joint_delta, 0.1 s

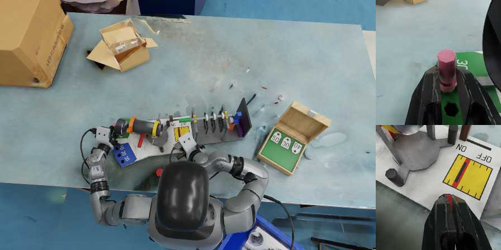R joints -54 -34 52 -30 95 44 -60, 259 34 77, 57 49 -66, 65 -76 0, 3. L joints 0 44 21 8 -32 14 -28, 323 322 45, 94 -15 -31, -15 -99 0, 16. Camera -30 9 983, 38 1 -92, 8 -100 2

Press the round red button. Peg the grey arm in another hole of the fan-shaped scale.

R500500500500501500500499 L509511517462479535513484
